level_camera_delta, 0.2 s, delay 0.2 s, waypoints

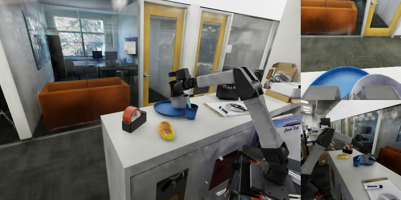R 156 337 927, -31 44 84, 92 -7 38, 6. Camera 434, 1 37 93, 100 -2 0

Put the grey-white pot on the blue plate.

R453473473510501508494
